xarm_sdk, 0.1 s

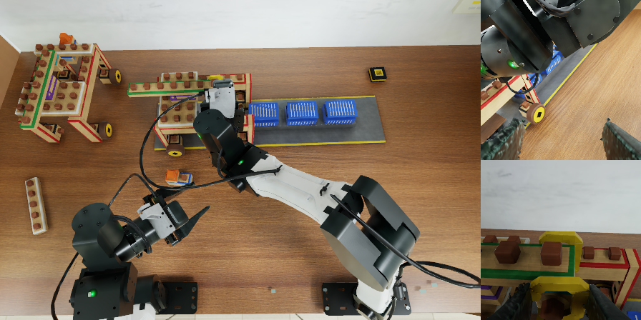R 449 98 196, 96 14 -26, 12 -99 -7, 36. L 195 131 224, 59 -77 -22, -80 -55 -22, 53. Camera 60 36 785, 36 1 -93, 0 -100 -1
right.set_servo_cartesian([448.7, 97.8, 196.1, -164.9, -74.3, -7.4])
right.set_gripper_position(324)
left.set_servo_cartesian([194.6, 130.6, 223.5, -136.0, -71.8, -98.0])
left.set_gripper_position(478)

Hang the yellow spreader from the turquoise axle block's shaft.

right.set_servo_cartesian([448.0, 98.7, 182.5, -169.4, -73.6, -3.2])
right.set_gripper_position(0)
left.set_servo_cartesian([194.6, 130.6, 223.6, -135.7, -71.8, -98.3])
left.set_gripper_position(479)
